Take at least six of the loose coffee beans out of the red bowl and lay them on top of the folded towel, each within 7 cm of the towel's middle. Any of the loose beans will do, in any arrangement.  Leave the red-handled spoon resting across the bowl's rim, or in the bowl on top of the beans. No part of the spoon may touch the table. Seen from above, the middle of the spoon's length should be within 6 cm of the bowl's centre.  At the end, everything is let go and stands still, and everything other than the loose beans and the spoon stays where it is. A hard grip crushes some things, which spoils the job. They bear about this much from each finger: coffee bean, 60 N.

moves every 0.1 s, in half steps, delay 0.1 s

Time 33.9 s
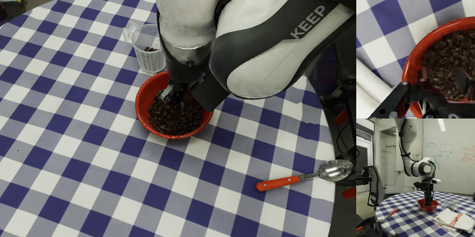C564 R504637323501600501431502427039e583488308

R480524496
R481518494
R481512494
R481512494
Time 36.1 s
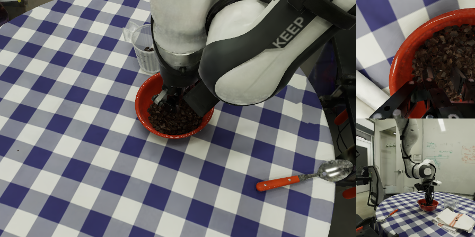C564 R501640322499600500431499427021e581491309

R508504501501500498484
R508504501501500496487
R508480501501500498487
R508458501501500498487
R510410502
R509360504
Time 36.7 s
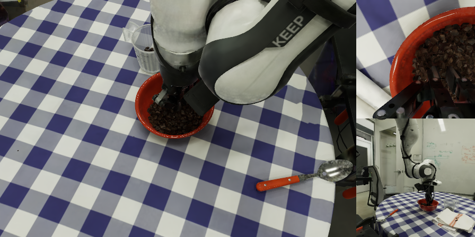C564 R501640323499600500431499427013e581490309

R521332534
R536320566
R556360608
R572406638
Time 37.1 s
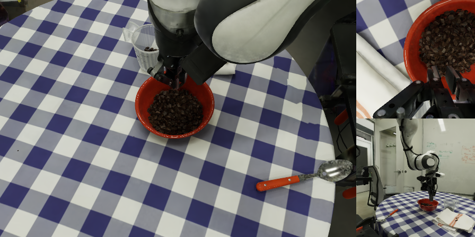C564 R500623329499600500431499428013e589483310

R580446657
R577468658
R567494639
R555510621
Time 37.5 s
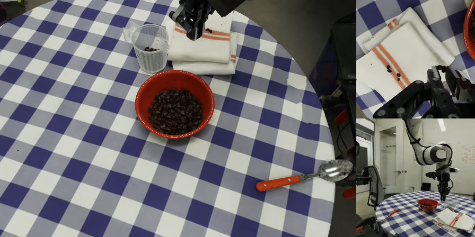C564 R510617355499600501431500428013e595480317

R534540576
R515568545
R494574515
R481574499
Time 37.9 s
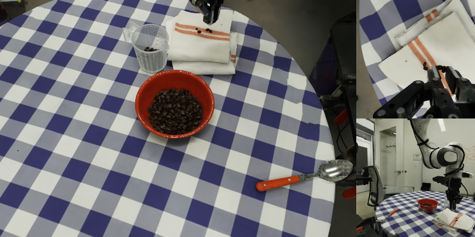C564 R519625369501600500431501428012e593482323

R474552494
R472532495
R472508500
R473490502
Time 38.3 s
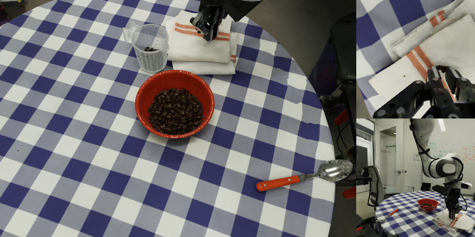C564 R519637368502600500431502427012e587488325

R474478500
R476476501
R477476497
R482478497
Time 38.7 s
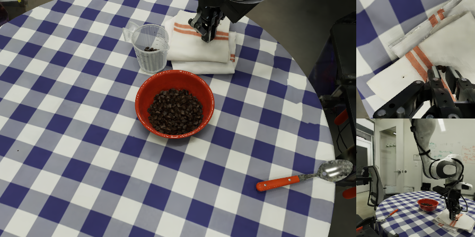C564 R518638369502600500431501427012e586489326

R489482496
R497486497
R503490497
R508494497
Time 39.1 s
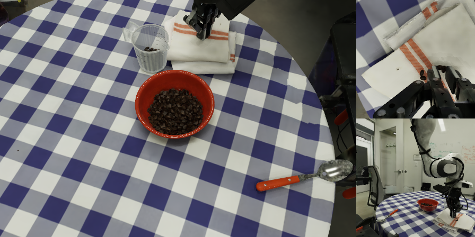C564 R515635369499600500431500427012e587489326

R509498495
R510500496
R509500493
R509500495
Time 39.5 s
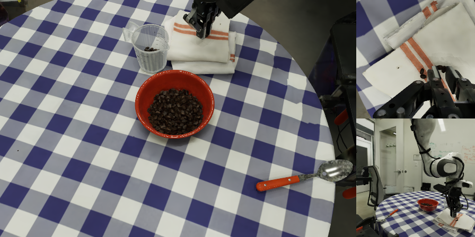C564 R515635369499600500431500427012e587489326

R506500496
hold
hold
hold
